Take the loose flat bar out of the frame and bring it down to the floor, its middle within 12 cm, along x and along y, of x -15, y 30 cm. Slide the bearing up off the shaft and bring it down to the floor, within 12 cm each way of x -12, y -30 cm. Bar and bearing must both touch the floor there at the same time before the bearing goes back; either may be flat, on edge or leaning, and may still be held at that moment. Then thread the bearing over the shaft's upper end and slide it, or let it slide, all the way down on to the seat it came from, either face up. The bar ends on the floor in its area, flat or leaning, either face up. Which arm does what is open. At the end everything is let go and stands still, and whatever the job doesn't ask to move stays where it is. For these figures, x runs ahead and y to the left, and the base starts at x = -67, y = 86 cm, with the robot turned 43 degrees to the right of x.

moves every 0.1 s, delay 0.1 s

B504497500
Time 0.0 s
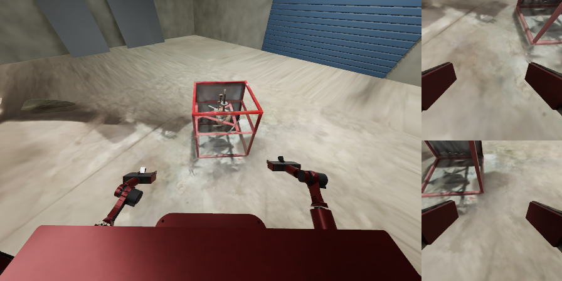C547 R611697381501567574600499499092e615659248 L396710364498569573600501501092e392661232 E500547

L497500501 B508495502
L497499501 B513492503
L498499501 B515490503
B517489503
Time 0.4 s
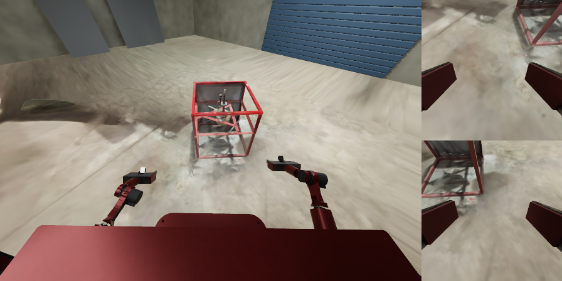C547 R611697381501567574600499499092e614659248 L396710364498569573600501501092e392661232 E500547

B517488504
B517488504
B517488504
B516488504
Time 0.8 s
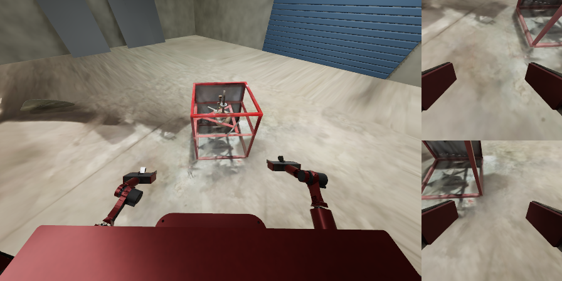C547 R611697381501567574600499499092e614659248 L396710364498569573600501501092e392661232 E500547

B516489504
B516489504
B516489505
B516489505
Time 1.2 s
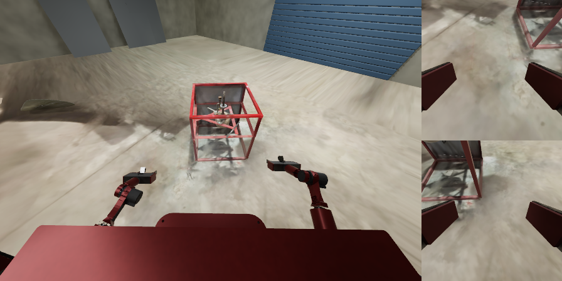C547 R611697381501567574600499499092e614659248 L396710364498569573600501501092e392661232 E500547

B517488504
B517488504
B517488504
B517488504
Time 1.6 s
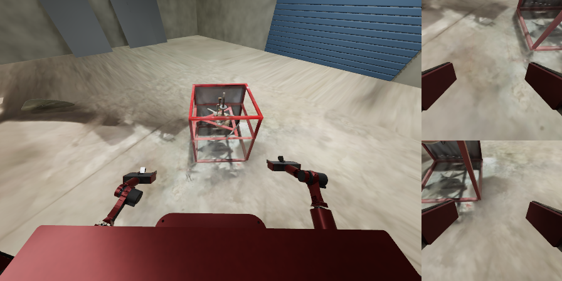C547 R611697381501567574600499499092e614659248 L396710364498569573600501501092e392661232 E500547

B516489505
B516489505
B516489504
B516489504
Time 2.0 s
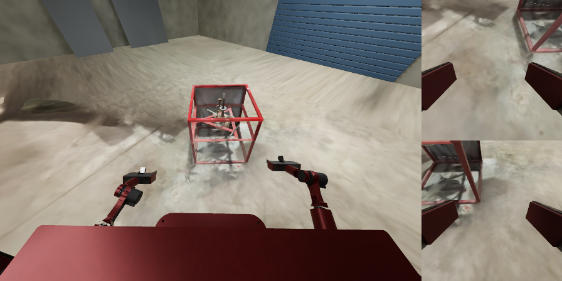C547 R611697381501567574600499499092e614659248 L396710364498569573600501501092e392661232 E500547

B517488504
B517488504
B517488504
B516489505
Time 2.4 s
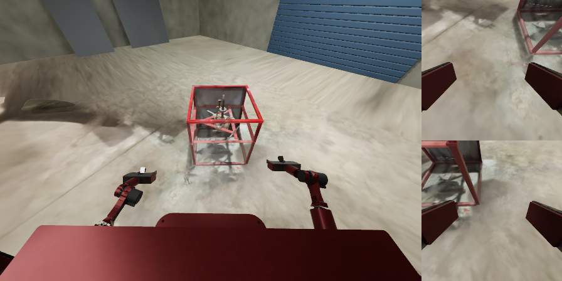C547 R611697381501567574600499499092e614659248 L396710364498569573600501501092e392661232 E500547

B516489505
B516489504
B516488504
B517488504
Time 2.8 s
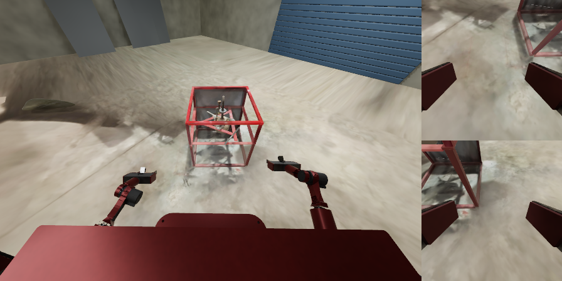C547 R611697381501567574600499499092e614659248 L396710364498569573600501501092e392661232 E500547

B517488504
B517489505
B516489505
B516489504
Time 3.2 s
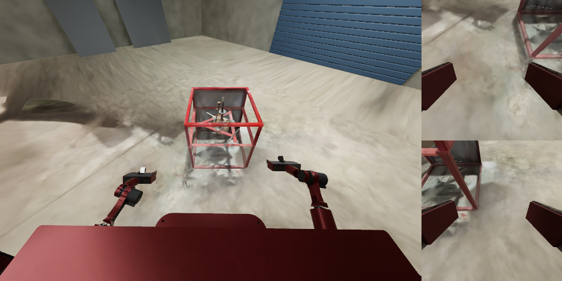C547 R611697381501567574600499499092e614659248 L396710364498569573600501501092e392661232 E500547

B516488504
B516488504
B517488504
B517488504
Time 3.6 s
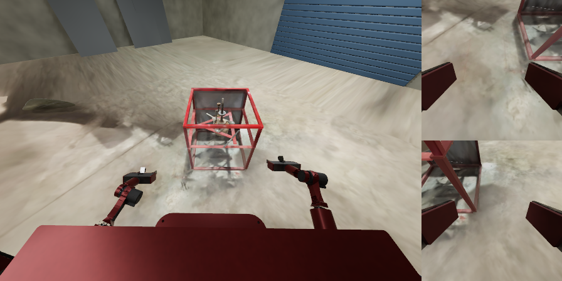C547 R611697381501567574600499499092e614659248 L396710364498569573600501501092e392661232 E500547

B517489505
B516489505
B516489504
B516489504
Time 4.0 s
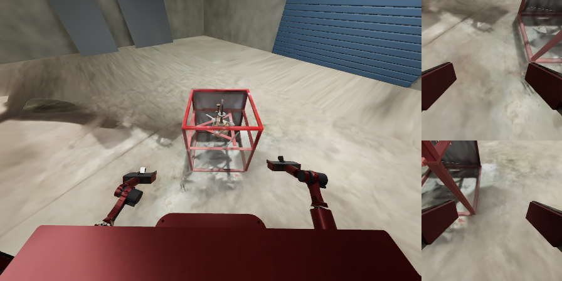C547 R611697381501567574600499499092e614659248 L396710364498569573600501501092e392661232 E500547

B516488504
B516488504
B516488505
B517488505
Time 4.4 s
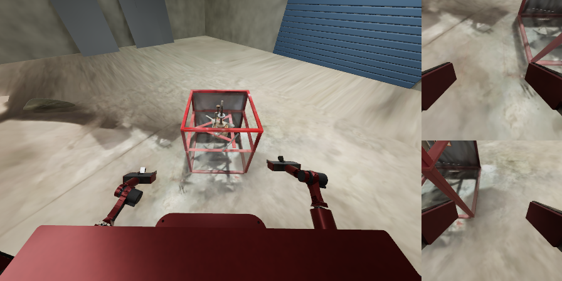C547 R611697381501567574600499499092e614659248 L396710364498569573600501501092e392661232 E500547

B517489504
B517489504
B516489504
B516488504
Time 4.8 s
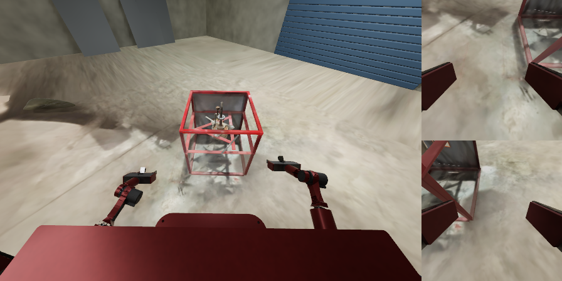C547 R611697381501567574600499499092e614659248 L396710364498569573600501501092e392661232 E500547

B516488504
B516488504
B517488505
B517489505
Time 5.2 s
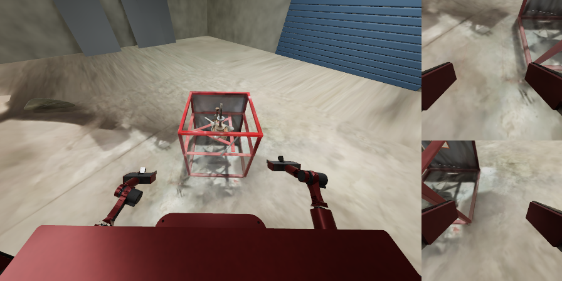C547 R611697381501567574600499499092e614659248 L396710364498569573600501501092e392661232 E500547

B517489504
B516489504
B516488504
B516488504
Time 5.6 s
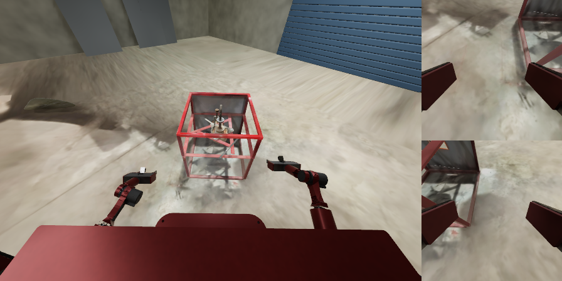C547 R611697381501567574600499499092e614659248 L396710364498569573600501501092e392661232 E500547

B516488504
B516488504
B516489505
B516489505
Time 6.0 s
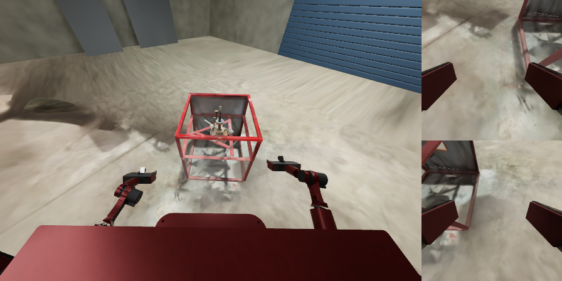C547 R611697381501567574600499499092e614659248 L396710364498569573600501501092e392661232 E500547

B517489504
B517488504
B517488504
B516488504
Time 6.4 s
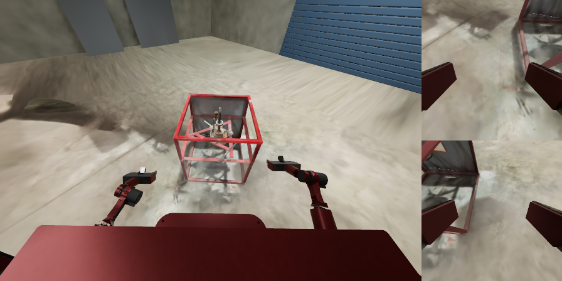C547 R611697381501567574600499499092e614659248 L396710364498569573600501501092e392661232 E500547

B516488504
B516489504
B516489505
B517489505
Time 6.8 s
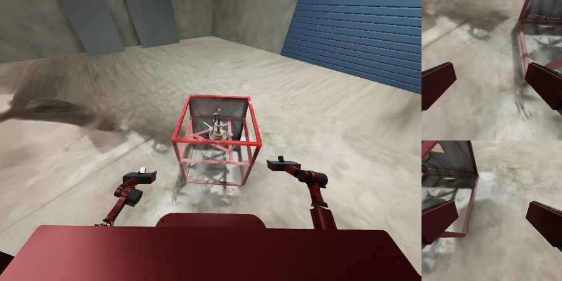C547 R611697381501567574600499499092e614659248 L396710364498569573600501501092e392661232 E500547

B516488505
B516488504
B516488504
B516488504
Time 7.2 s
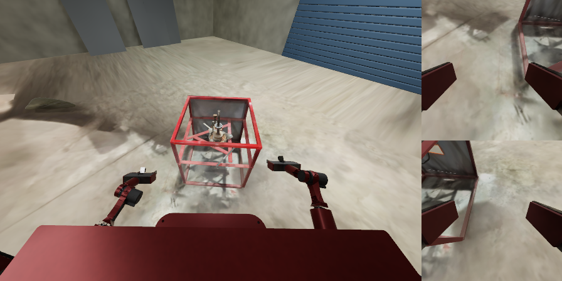C547 R611697381501567574600499499092e614659248 L396710364498569573600501501092e392661232 E500547

B517488504
B517488504
B517489504
B516489505
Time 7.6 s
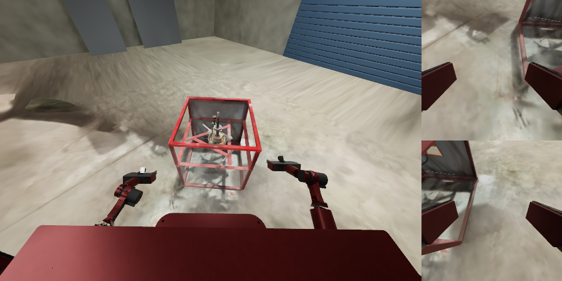C547 R611697381501567574600499499092e614659248 L396710364498569573600501501092e392661232 E500547

B516489505
B516488504
B516488504
B516488504
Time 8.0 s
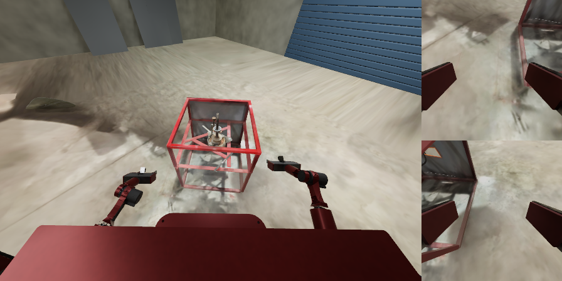C547 R611697381501567574600499499092e614659248 L396710364498569573600501501092e392661232 E500547

B516488504
B516489504
B517489505
B517489505
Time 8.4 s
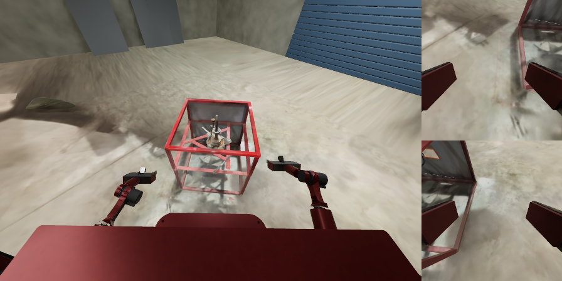C547 R611697381501567574600499499092e614659248 L396710364498569573600501501092e392661232 E500547

B517488504
B516488504
B516488504
B512491503
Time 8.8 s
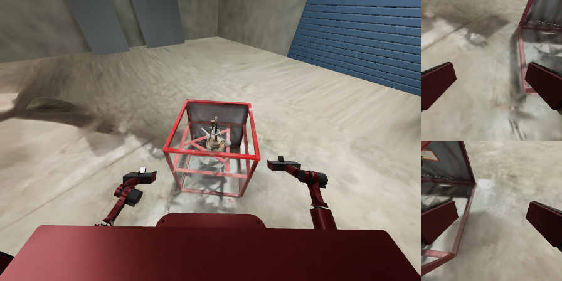C547 R611697381501567574600499499092e614659248 L396710364498569573600501501092e392661231 E500547

B508494502
B504496501
hold
hold
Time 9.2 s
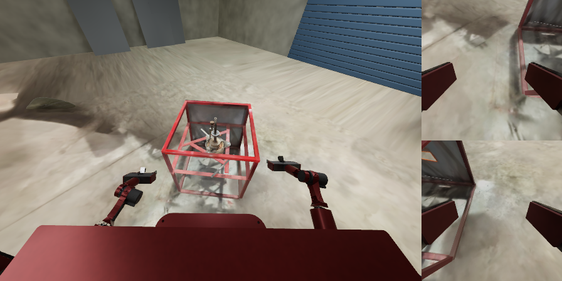C547 R611697381501567574600499499092e614659248 L396710364498569573600501501092e392661232 E500547

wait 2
R500493500 L502498497500501500500
R500486500 L503496494500503500500
R500475501502500500500 L506494491500505500500
R500466502 L507492487499506500500
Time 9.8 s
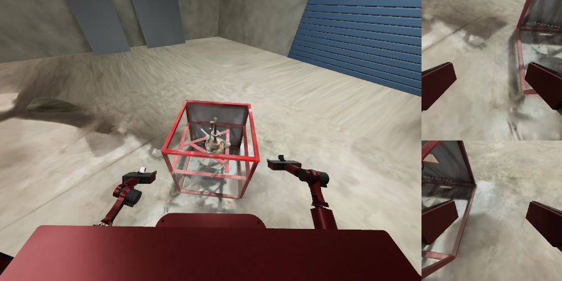C547 R610693381500566575600500500092e615659249 L397708363500568573600501498092e389661230 E500547

R500456502502500500500 L510489483499508500500
R500446503503500500500 L511487481500510500500
R501441503503500500500 L514484477500511500500
R501437503503500500500 L516482473499513500500
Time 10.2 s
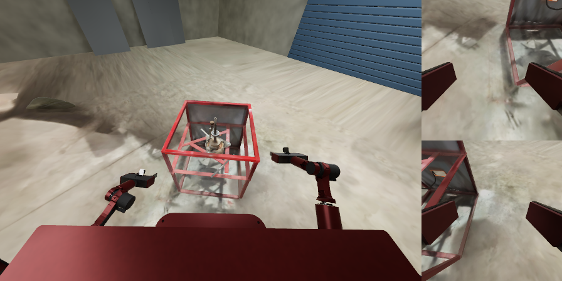C547 R610673382500564577600500500092e615658253 L402703356510569572599501485092e380659225 E500547

R498436503504500500500 L520481470499514500500
R496435504504500500500 L523480469499515500500
R485440505503499500500 L527480471499515500500
R475441507503498500500 L529482472499514500500
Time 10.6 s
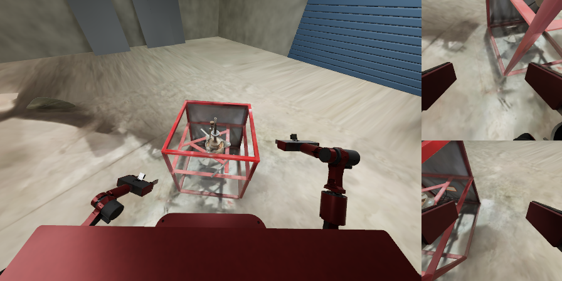C547 R609646383500560580600500500092e615654266 L411694343525570567593501464092e367655220 E500547

R461452508503497500500 L532483474500512500500
R450463509502497500500 L535486476499511500500
R442476510501496500500 L538488480499510500500
R439485510501496500500 L541490483500509500500
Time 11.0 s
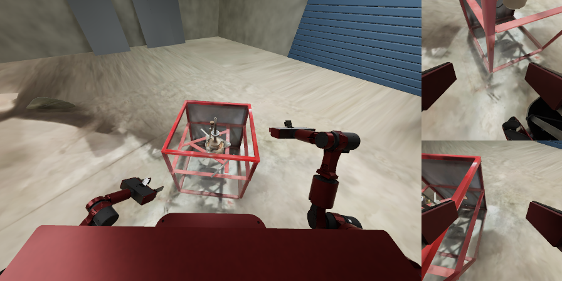C547 R591627386497557582600499504092e606648280 L426688332537571560585500448092e364653219 E500547

R437494509501496501500 L543492486500507499500
R436497509501495501500 L543493489500506499500
R435499508500495500500 L544495492500505500500
R436499508500496500500 L546497494500504500500
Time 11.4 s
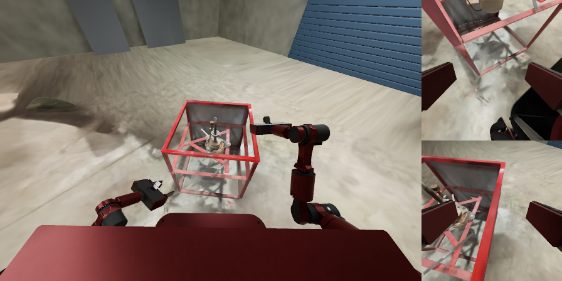C547 R564625390492557582599500510092e591644285 L444684326543571556579500439092e373657221 E500547

R436501509500496500500 L546498495
R437502510500495500500 L546498496500502499500
R441512512500496500500 L545498496500503500500
R447520513500497500500 L545498496
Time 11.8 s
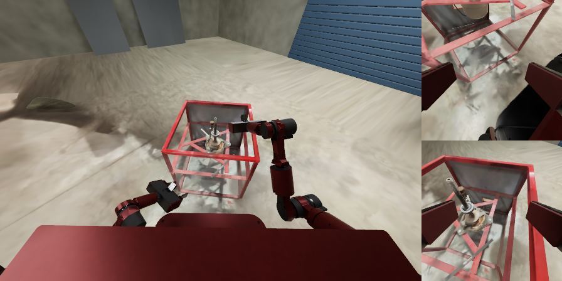C547 R537627394487557581599500516092e577640287 L464684324546570554577500436092e389662223 E500547

R458529515 L541499498500502499495
R465537517 L537500500500502499495
R472540516500499500495 L529504507500501500479
R478542515500499500495 L523508512500501500480
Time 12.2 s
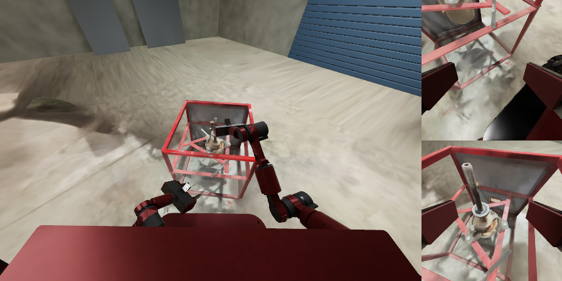C547 R519640401485557581598500519090e569639286 L480684323547571553575500433079e402663226 E500547

R484535513 L515507514501501500480e517500507
R486528511 L509507513500500500484e513500504
R490519507 L506505509500500499491
R494511504 L503503506500500499494
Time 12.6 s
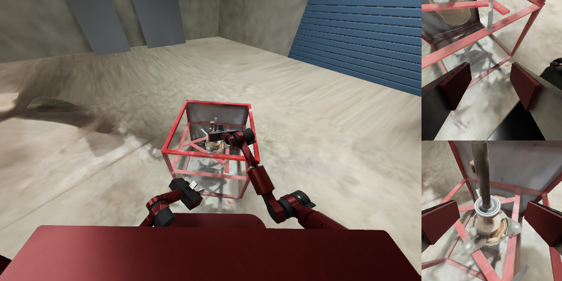C547 R513655406485557581598500519087e567638286 L486688328548571552574500433049e408663230 E500547

R498505502 L502502503
hold
hold
hold
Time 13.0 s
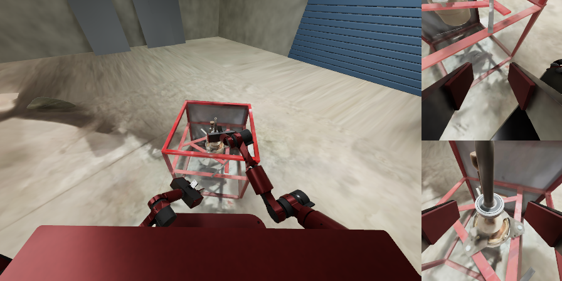C547 R512657407485557581598500519087e567638286 L487689330548570552574500433045e409663231 E500547

L504499504
L508500509
L515500517
L520499523
L526498529501500500495
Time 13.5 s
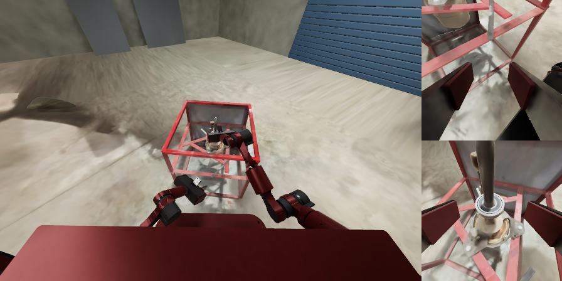C547 R512657407485557581598500519087e567638286 L492689335548571552574500433045e413662236 E500547

L531499534501500500495
L532500534
L531499534
L525498529
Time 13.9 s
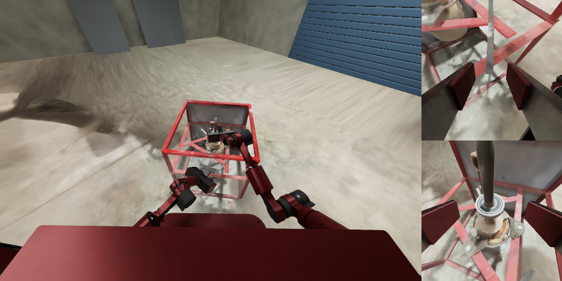C547 R512657407485557581598500519087e567638286 L504690348548570553574500433041e423659249 E500547

L521497524
L514498516500500500495
L509499510500500500495
L504499505
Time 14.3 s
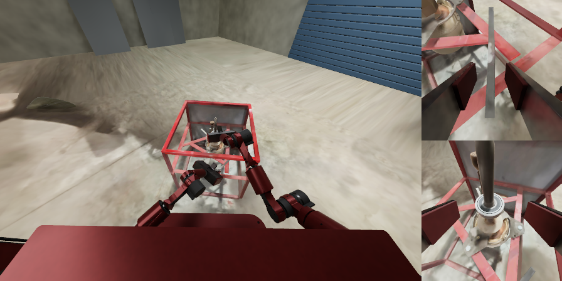C547 R512657407485557581598500519087e567638286 L512689357548570553574500433036e429656258 E500547

hold
hold
hold
R499502504500500500494 L495501495
R498505508500500500494 L491501490
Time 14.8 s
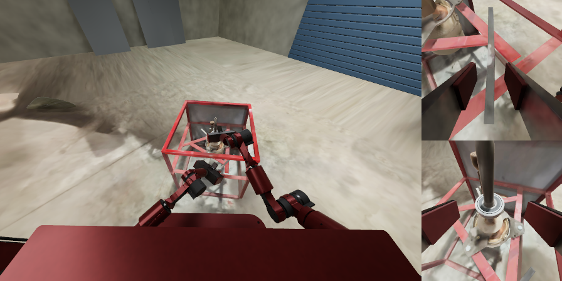C547 R512657407485557581598500519085e566637286 L513689358548570553574500433036e429656258 E500547

R496507511500500500492 L484503483500501500495
R495508514500500500493 L478505477500501500495
R495508515500500500493 L487510487
R495507515500500500494 L498517498
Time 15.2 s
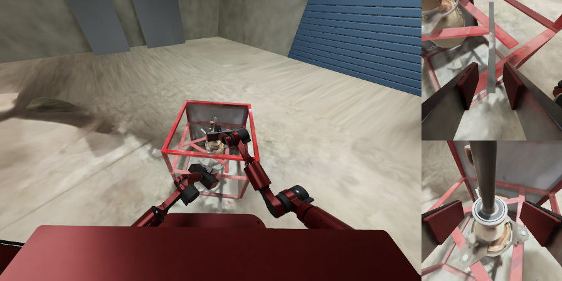C547 R510660413485557581598500519073e566634290 L506690351549570553574500432031e424658253 E500547

R497505511 L503514504
R498503507 L505510506
R499502503500500500460 L504504504500500500469
R500500501500500500460 L501501500500500501469
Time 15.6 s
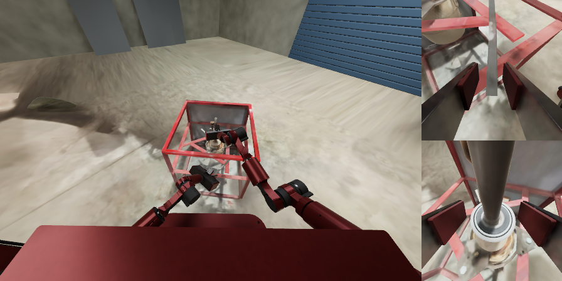C547 R509663417485557581598500519060e565631293 L507694353549569553573500432018e424659252 E500547

R500500500500500500460 L500500500500500500494 B500500500
R500500500500500500460 L500500500500500500500
R500500500500500500460 L499507499
hold
